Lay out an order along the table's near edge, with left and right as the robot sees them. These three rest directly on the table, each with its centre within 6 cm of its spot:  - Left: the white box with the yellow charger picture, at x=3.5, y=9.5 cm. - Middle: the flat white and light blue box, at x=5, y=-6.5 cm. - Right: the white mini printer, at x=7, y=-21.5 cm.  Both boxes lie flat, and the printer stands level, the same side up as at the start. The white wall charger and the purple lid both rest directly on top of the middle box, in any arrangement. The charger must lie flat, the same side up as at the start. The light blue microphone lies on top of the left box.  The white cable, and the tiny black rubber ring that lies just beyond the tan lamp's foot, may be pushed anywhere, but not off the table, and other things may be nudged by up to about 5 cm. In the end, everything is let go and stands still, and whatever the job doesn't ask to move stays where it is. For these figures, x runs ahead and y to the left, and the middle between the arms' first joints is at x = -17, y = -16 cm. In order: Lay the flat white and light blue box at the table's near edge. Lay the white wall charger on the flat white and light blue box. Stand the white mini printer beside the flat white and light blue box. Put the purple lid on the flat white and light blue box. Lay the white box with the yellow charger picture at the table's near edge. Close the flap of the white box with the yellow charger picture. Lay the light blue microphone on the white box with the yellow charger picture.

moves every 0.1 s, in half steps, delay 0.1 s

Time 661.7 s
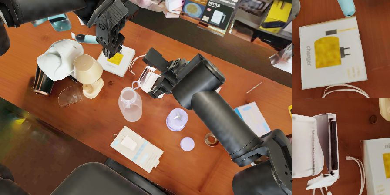C569 R509684331461589522550501587076e560617245 L462670357477597504583522449004e417586318

L496510499
hold
hold
hold
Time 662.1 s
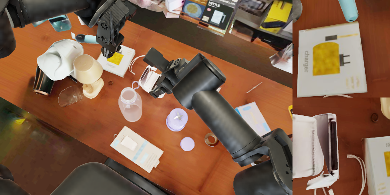C569 R509685331461590522550501587076e561616245 L461672358474597503584524451004e420587318

hold
hold
hold
hold
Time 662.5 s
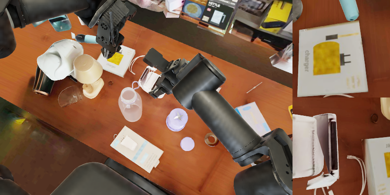C569 R509684331461590522550501587076e563615245 L461672357474597502584524451004e420588318

hold
R513480492502494501490
R525462483500488500490
R550434469501476498490
R562412456501466498490
R576410444502458497490
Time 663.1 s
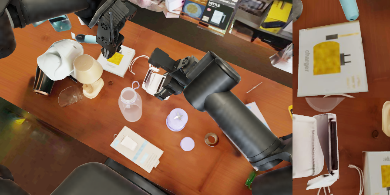C569 R515675325457589515537502593076e570610242 L461672357474597502584524451004e420588318

R574418433504452498490
R560456415501448498490
R545490404501444498490
R521514387500438497490
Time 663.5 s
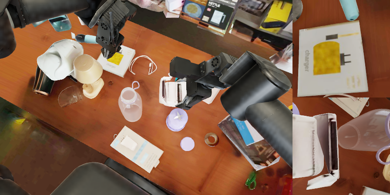C569 R527662306454589497494500600076e586601231 L461672357474597502584524451004e420588318

R508518377500434497490
R500510371500430500490
R504502372500428500490e522512459
R509530380498432499490e514522468
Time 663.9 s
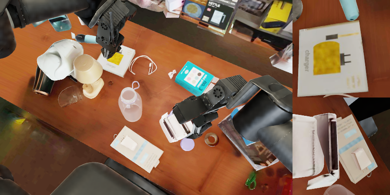C569 R528663283461589478450500587076e592601223 L461672357474597502584524451004e420588318

R504560389499436502490
R507588399497444500490
R509602413498452499490
R506600440496470499490
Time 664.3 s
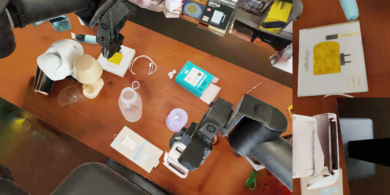C569 R530678260477590463415499552076e592607219 L461672357474597502584524451004e420588318

R500590463496482499490
R500566483498492499490
R499548492
R500526500499500502525
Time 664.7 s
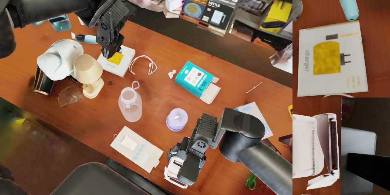C569 R531692255480590460411500545076e590613219 L461672357474597502584524451004e420588318

R500510497499500502525
R498504499498502499522
R498502499498502499507
R500502497
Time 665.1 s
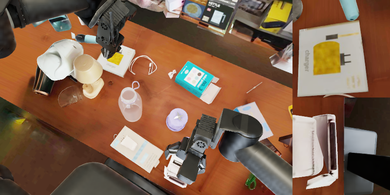C569 R531693255480589460411500545100e589614219 L461672357474597502584524451004e420588318

hold
hold
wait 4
R506484509
R509466519
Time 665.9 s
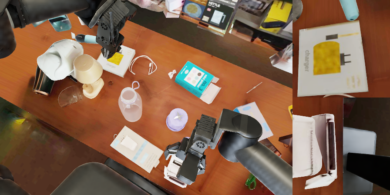C569 R531693255480589459411501545101e589613220 L461672357474597502584524451004e420588318

R516440536503498500500
R521424545506498499500
R517436555520488493476
R513454554533476485476
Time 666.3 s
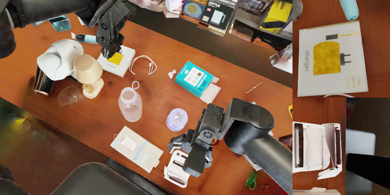C569 R535681263483591463409500543095e590608222 L461672357474597502584524451004e420588318

R511458555541468485482
R515458561544466487500e507456510
R515468551533474492500e505466506
R514478538521482495500
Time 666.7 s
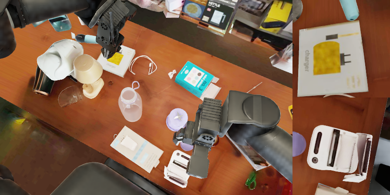C569 R537674274498599488402500522077e591602224 L461672357474597502584524451004e420588318

R507490520511492498500
R503494510
hold
hold
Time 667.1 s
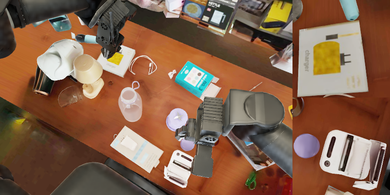C569 R538673276499600492402500519077e591601224 L461672357474597502584524451004e420588318

hold
R500518500
R503538500506500499500
R503568492
R502588487502500501500
R501582486
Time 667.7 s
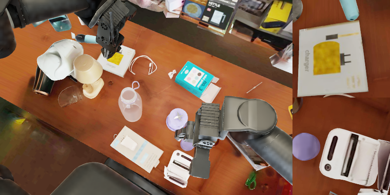C569 R539685277499600497402500519077e591604223 L461672357474597502584524451004e420588318

R498564486
R498542493
R498528493
R498514496498500499460
